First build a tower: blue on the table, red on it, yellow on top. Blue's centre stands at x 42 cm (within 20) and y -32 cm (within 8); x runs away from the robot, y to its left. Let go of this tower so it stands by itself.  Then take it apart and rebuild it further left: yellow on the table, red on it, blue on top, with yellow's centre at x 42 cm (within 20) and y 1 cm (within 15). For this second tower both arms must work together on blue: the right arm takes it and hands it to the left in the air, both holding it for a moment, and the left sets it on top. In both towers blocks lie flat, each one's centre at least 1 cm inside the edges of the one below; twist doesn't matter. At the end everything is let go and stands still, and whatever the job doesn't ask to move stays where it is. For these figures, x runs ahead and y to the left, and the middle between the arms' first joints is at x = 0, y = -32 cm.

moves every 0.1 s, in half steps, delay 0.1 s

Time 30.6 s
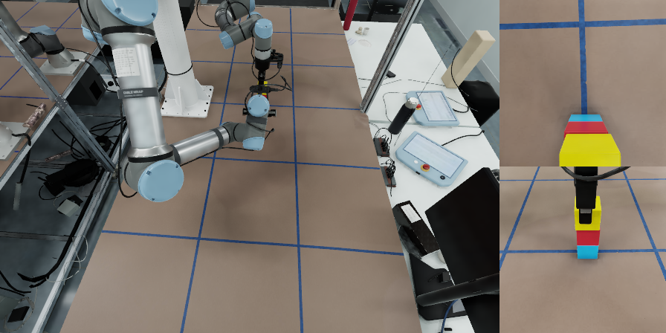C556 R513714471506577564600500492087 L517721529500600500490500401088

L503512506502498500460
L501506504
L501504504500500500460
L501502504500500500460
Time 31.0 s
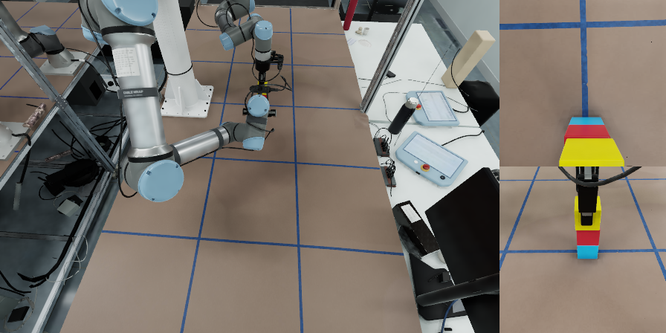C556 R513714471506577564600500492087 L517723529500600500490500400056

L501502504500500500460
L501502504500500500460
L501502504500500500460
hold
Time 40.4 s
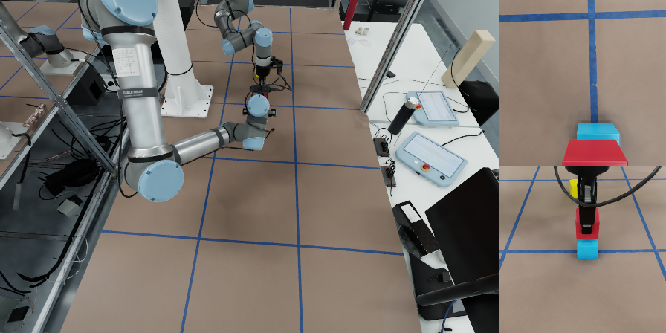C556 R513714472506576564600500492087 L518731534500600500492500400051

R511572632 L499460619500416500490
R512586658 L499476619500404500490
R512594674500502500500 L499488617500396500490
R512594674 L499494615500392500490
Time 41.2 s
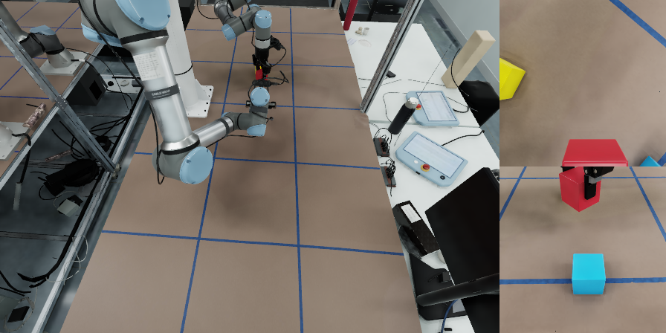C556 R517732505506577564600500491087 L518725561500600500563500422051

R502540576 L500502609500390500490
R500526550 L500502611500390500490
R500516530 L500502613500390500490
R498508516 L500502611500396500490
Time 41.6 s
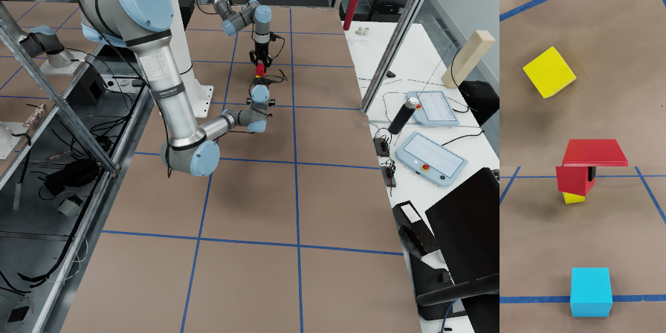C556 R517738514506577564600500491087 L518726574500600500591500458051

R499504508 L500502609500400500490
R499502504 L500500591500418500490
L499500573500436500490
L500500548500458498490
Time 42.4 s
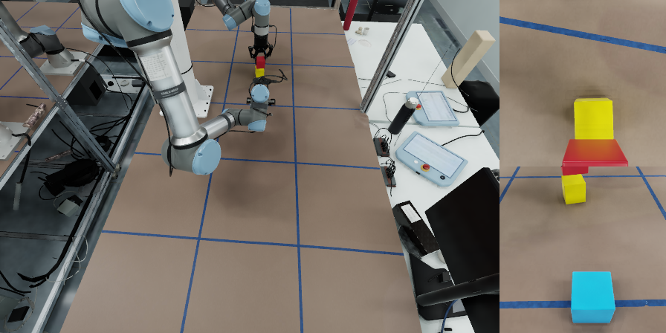C556 R517739516506576564600500491087 L518726592500600500599500511051

hold
hold
hold
hold
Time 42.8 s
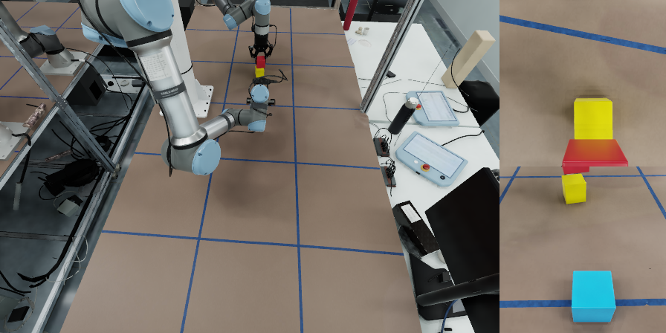C556 R517739516506576564600500491087 L518726592500600500599501512051

hold
R505510522 L498510518
R508520543 L499518536502498500490
R510530559 L496530549
R509538567 L497540555
R506538562 L498544547
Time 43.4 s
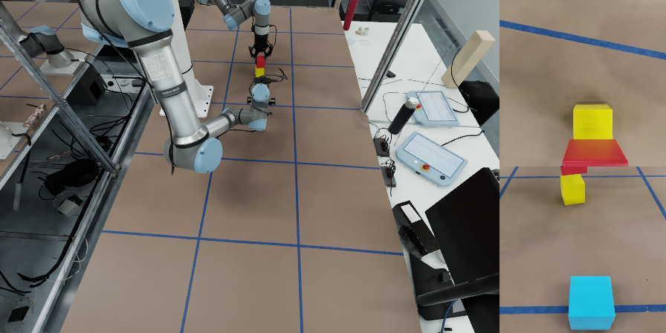C556 R518740520506577564600500491087 L518728595499600500599501513051

R505536554 L499546536
R504534544 L497542525
R501532536 L496536515
R499524526500500502460 L497526506
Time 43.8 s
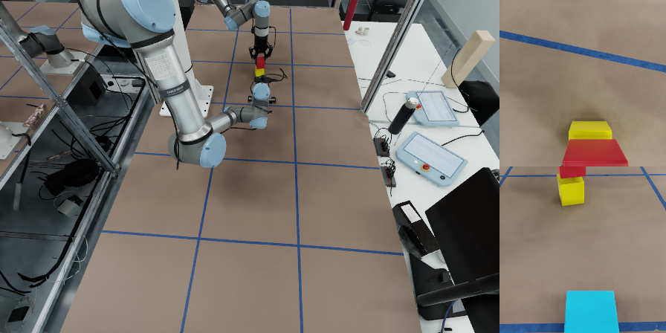C556 R519744526506577564600500491087 L518733600500600500599500513051

R498516516500500502460 L497516504
R497508510500500502460 L496510501500500500522
R497502506 L496506501500500500522
R497500504500500500460 L496504501500500500522
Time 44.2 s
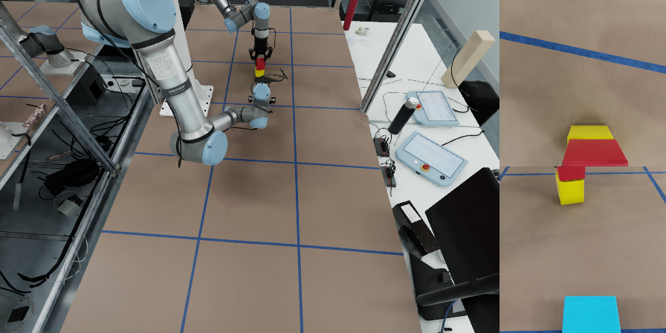C556 R519746528506577564600500490072 L518735601500600500599500513051

R497500504500500500460 L496504501500500500522
R497500504500500500460 L496502501500500500519
R497500504500500500460
R497502504500500500460
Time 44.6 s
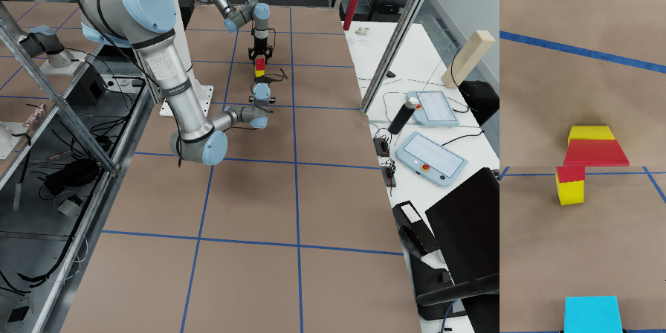C556 R519746528506577564600500490051 L518736601500600500599500514072

R496502502
hold
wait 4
R500474502500496500490 L502472500500500500516
R501448504500494500490 L502444500500500500516
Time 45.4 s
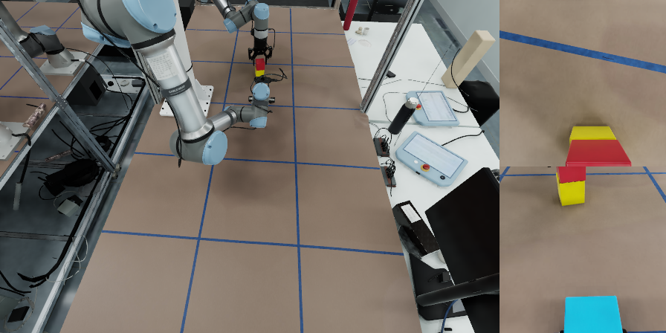C556 R519746529506576564600500490051 L517735601500600500599500513072

R503404522500486500490 L503400494486500498516
R511370535500482500490 L504362487469500496516
R516352560500478500490 L506346469447500493505
R519344584500474500490 L506338453428500489500
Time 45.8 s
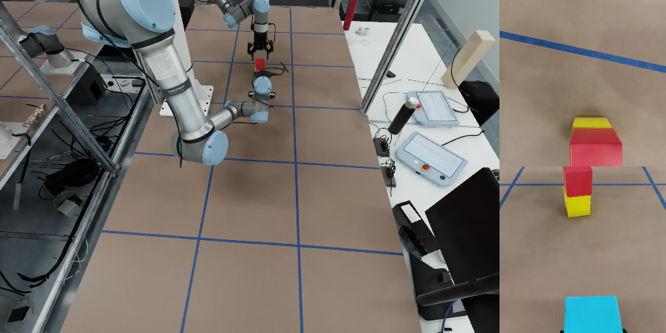C556 R519737531503577564600500495051 L517726600500600495599500513088

R523358600500474500490 L509350426414500489500
R524376606500476500490 L510362406408502488500
R523400600500480500490 L510384388406502488500
R520418592500484500490 L511404380408502488500
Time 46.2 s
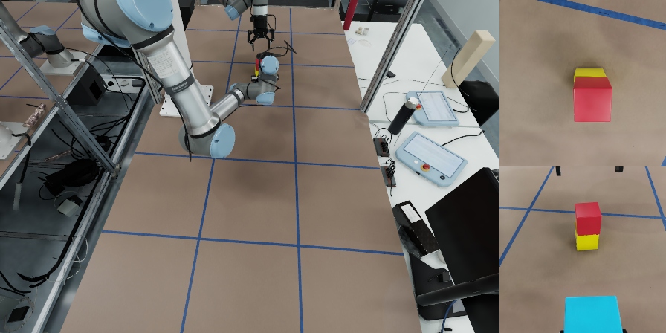C556 R521720543496577564600501505051 L519708591505593463599500513088

R517440570500488500490 L509428386420502490500
R515456555500492498490 L509446394430502491500
R512472533 L505462415449502494500
R510482519 L503474433461502495500
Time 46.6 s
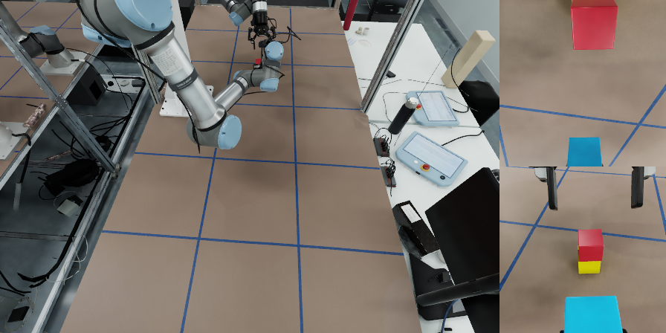C556 R522712552492577564599501511051 L520698577509574433599500513088

R509490509 L502484455475500497500
R506494503 L503492473486500498500
R506498499 L502496486492500499500
R506498497 L501498492
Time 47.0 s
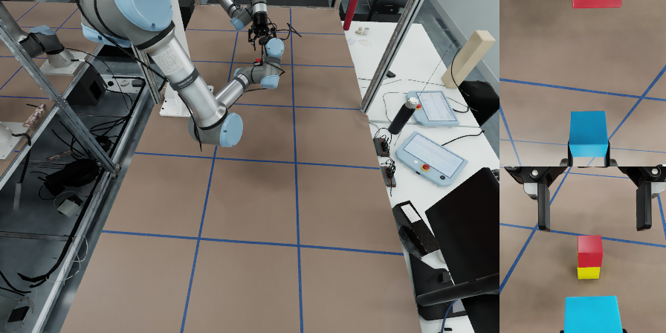C556 R522711554492577564599500512051 L520695571510565425599500512088

R506498497
R506500497
hold
hold
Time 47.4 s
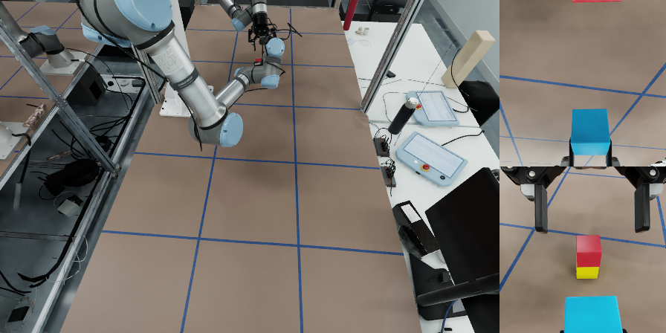C556 R523711554493577564599500512051 L520695570510564424599500512088

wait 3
L503524490
L505548477
L507570459
L509586444
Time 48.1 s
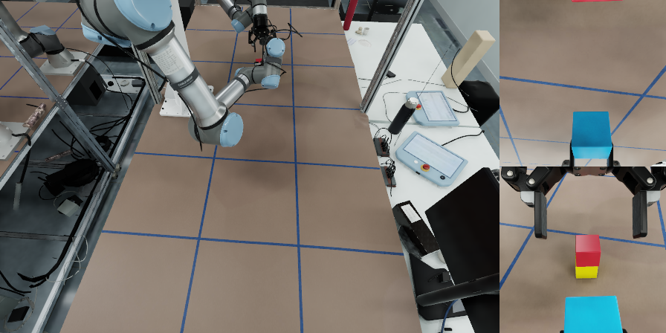C556 R523711554493577564599500512051 L521698569510564424599500512088

L510584440
L508576440
L507560449
L506548455
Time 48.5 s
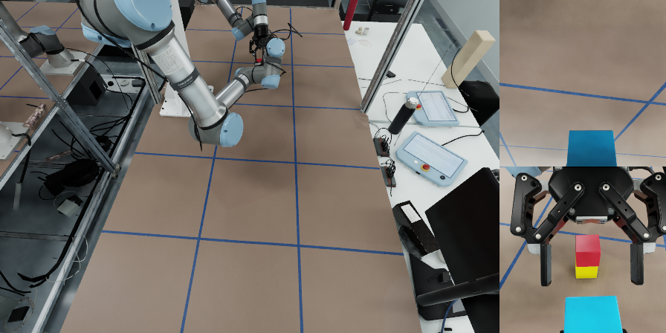C556 R523711554493577564599500512051 L522707562510564424599500512088

L505536463
L504530467
L503520477500502500460
L502512486500502500460
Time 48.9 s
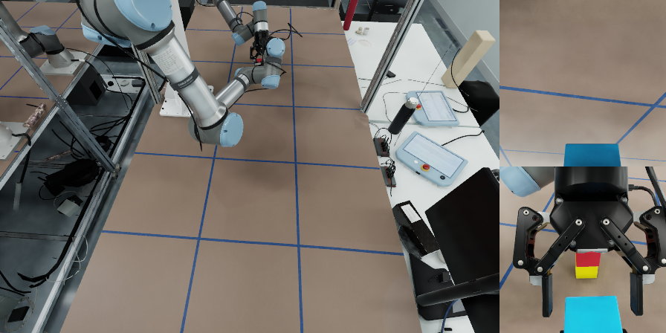C556 R523711554493577564599500512051 L523713558509564424599500512088

L501506492500502500460
L499502496
L500502498500500500460
L500502500500500500460
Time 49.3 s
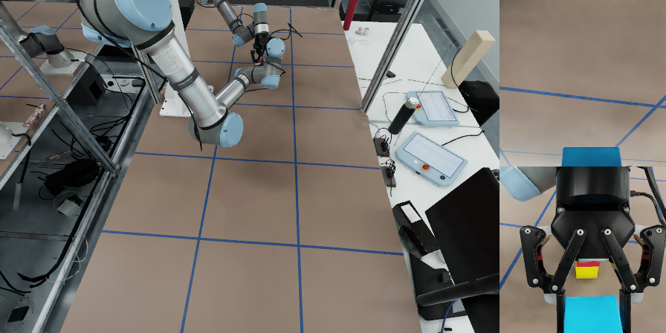C556 R523711554493577564599500512051 L523714556509564424599500512056

L502502500500500498460
L502500500502500498460
L502500500502500498460
hold
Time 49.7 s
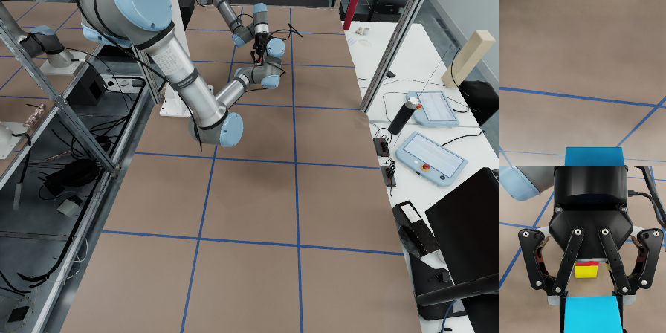C556 R524711554493577564599500512051 L523714556509564424599500511051

hold
hold
R498496500
R498496500
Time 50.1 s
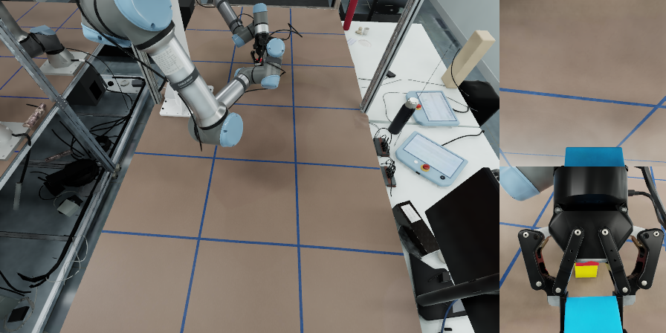C556 R524711554493577564599500512051 L523714556509564424599500511051

R498496500500498502537
R498496500500498502537
R500478482500498502537
R501458464500498500537
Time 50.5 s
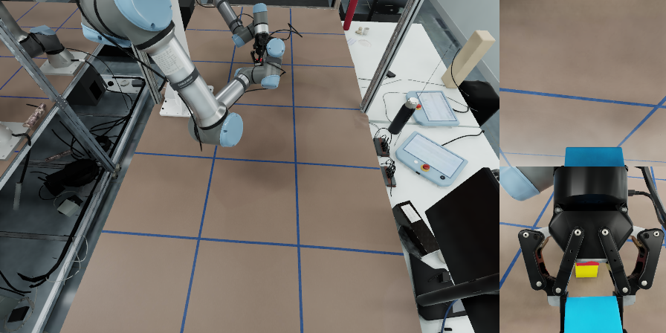C556 R523711554492577563599500512051 L522714556509564424599500511051

R503432427500498500536 L498500534
R508416392500500500522 L492500566500498500490
R504410362500500500508 L485502619
R502412344 L480500660500496500490
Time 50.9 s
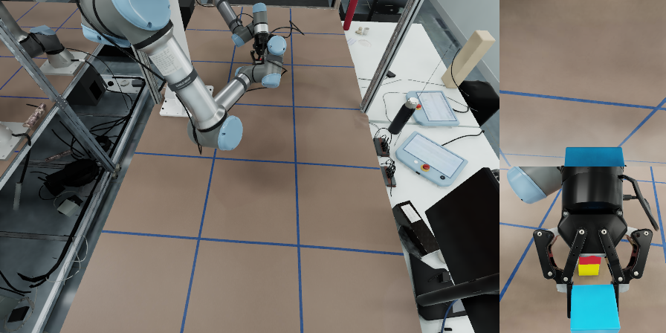C556 R523704547492577564599500513087 L522714559509565424599499511051

R498424341 L477500680
R496436343 L476500687
R494452362 L478500670
R495462380 L479498650498498502490
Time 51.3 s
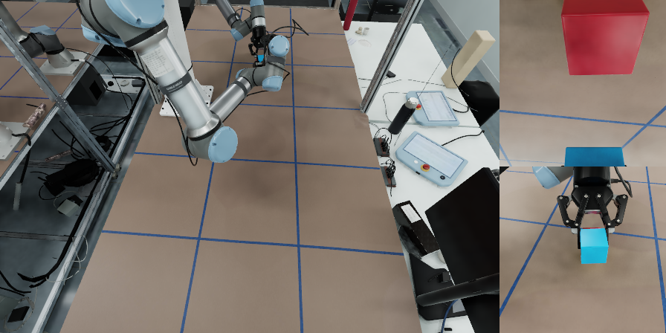C556 R523695529491577564599501513087 L519715579510565424599499512051

R496474408 L485498617
R497482428 L487498590
R500488454 L494498559
R500492470 L497498537
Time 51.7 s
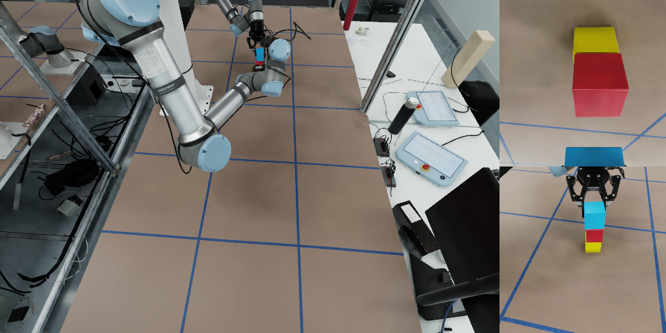C556 R522691517491577564599501513087 L517715593510564424599500513051

R502494484 L499500522
R503496490 L500500512
R503498494 L501500508
R503498496 L501500506
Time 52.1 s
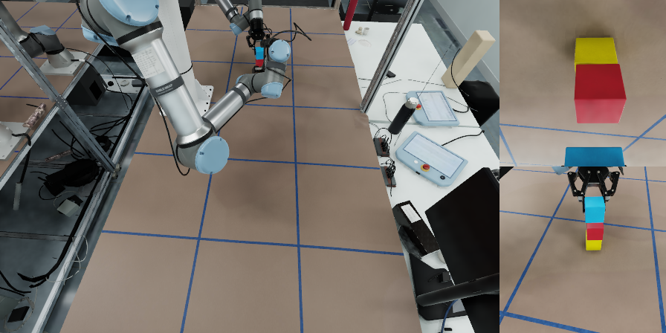C556 R522691514491577564599501513087 L517715596510564424599500513051

R501498496 L502498504
hold
hold
hold
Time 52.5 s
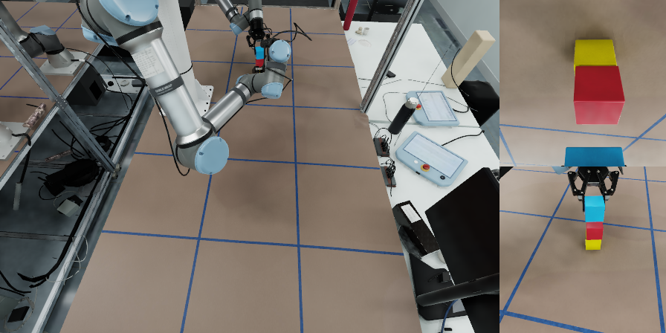C556 R522691514492577564599500513087 L517715597510564424599500513051

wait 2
L502516512
L505532524500498500490
L505548526
L505556526
L502554518
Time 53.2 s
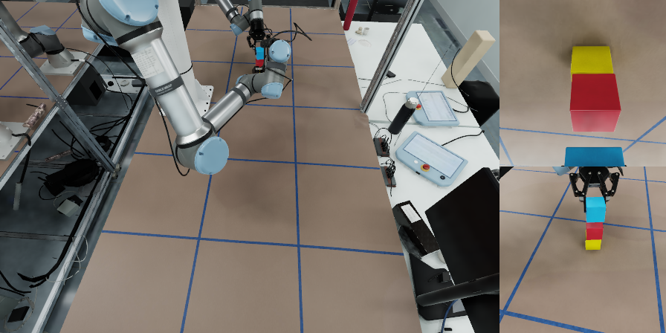C556 R522691514492577564599500513087 L518717599510564424599500514051

L501546510
L501532504
L498520500
L498512498500500500522
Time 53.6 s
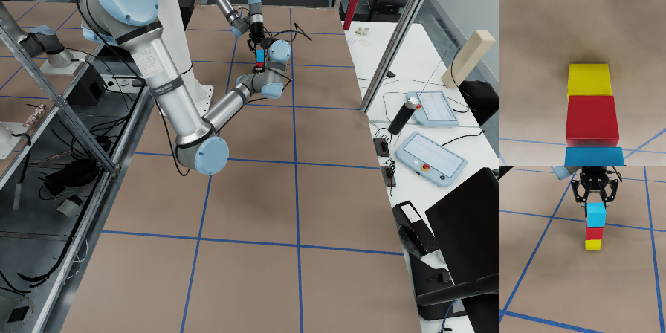C556 R522691514492577564599500513087 L518723601511564424599500514051

L498508498500500500522
L498504496500500500522
L498504496500500500522
L498502496500500500519
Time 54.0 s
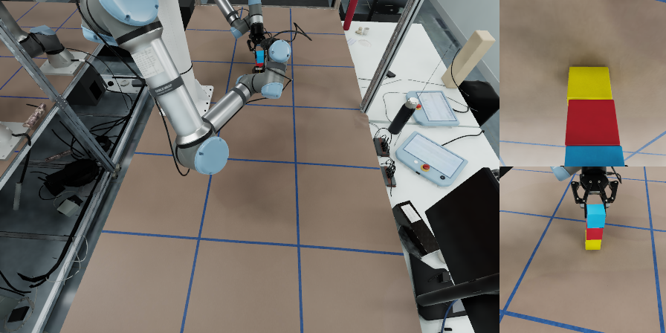C556 R522691514492577564599500513087 L518724601511564424599500515061

hold
hold
hold
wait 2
L497476525506500499516
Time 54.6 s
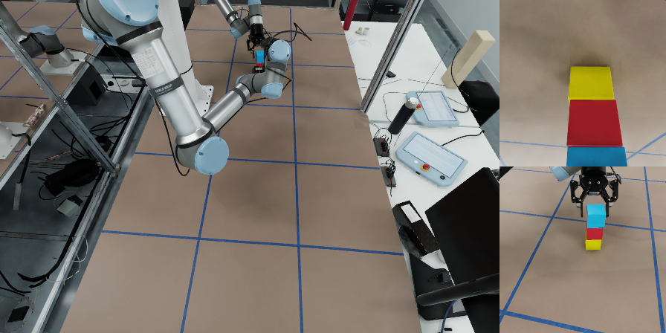C556 R522691514492577564599500513087 L518724601511564424599500515072

L494452547512500498516
L488420576520500497516
L486392597526500497516
L484386597526500497505
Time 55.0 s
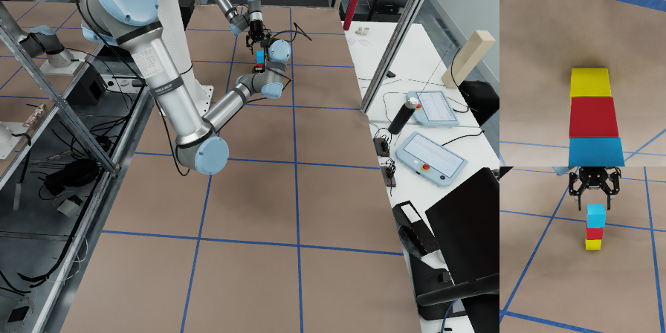C556 R522691514492577564599500513087 L517719605511567427599499514085

L483388591524500497500
L485408571520500497500
L487428554514500498500
L492452535510500499500
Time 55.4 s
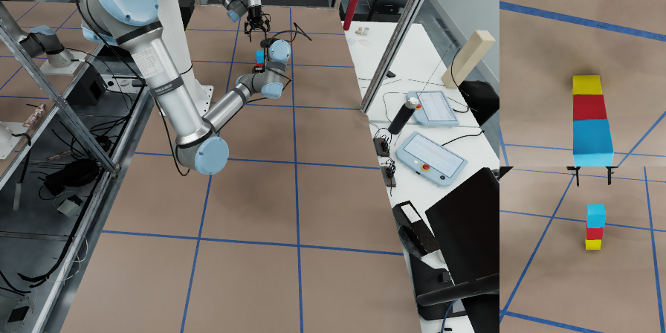C556 R522691514492577564599500513087 L515707615512574434599497514088

L495470523
L498484512
L499492508
L501496506
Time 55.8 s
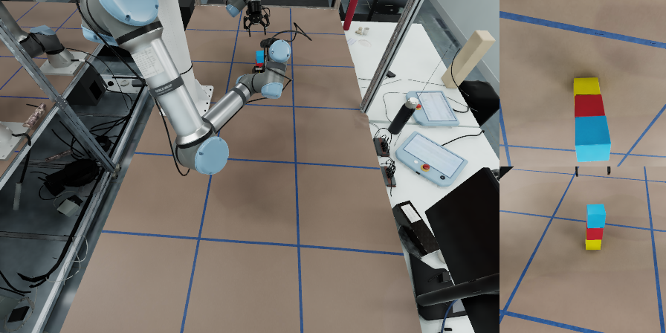C556 R522691514492577564599500513087 L514702618512576436599496514088

L501498504
L501498504
hold
hold
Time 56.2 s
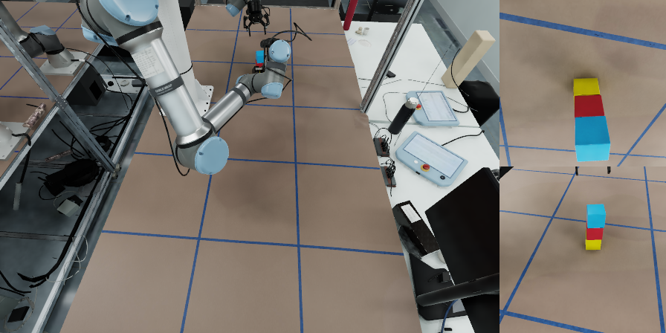C556 R522691514492577564599500513087 L514702619512576437599496514088

hold
hold
hold
hold
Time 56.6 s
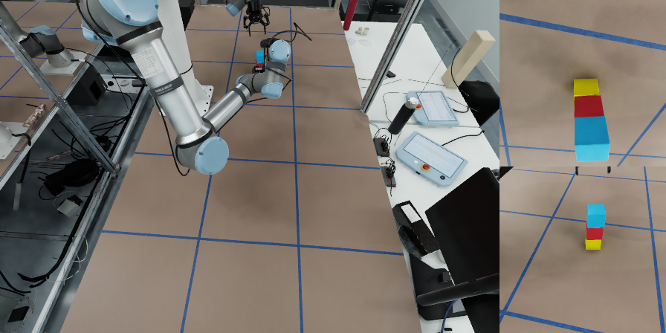C556 R522691514492577564599500513087 L514702619512576437599496514088

hold
hold
hold
hold
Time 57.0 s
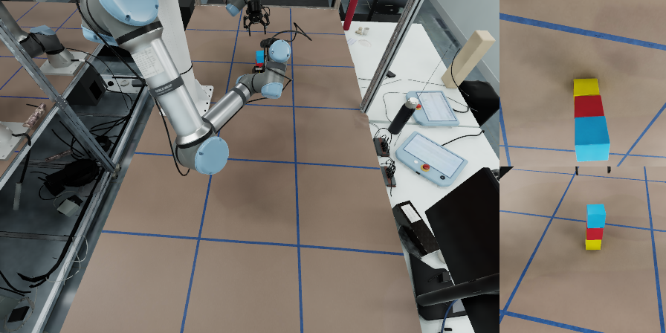C556 R522691514492577564599500513087 L514702619512576437599496514088

hold
hold
hold
hold
